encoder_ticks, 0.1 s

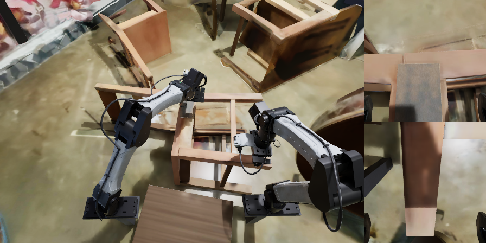R joints 13 74 50 -67 0 -70, 182 -267 420, -3 -1 -100, 99 -11 -3, 97. L joints -38 135 114 -32 -19 -24, 504 -10 418, 64 -9 -76, -13 -99 0, 98. Camera -176 20 1202, 55 1 -83, -1 -100 -2
2198,2886,2613,1281,2048,1247,97,1618,3588,3341,1683,1834,1778,98

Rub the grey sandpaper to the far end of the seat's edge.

2201,2861,2639,1242,2049,1273,98,1618,3569,3385,1632,1842,1779,98
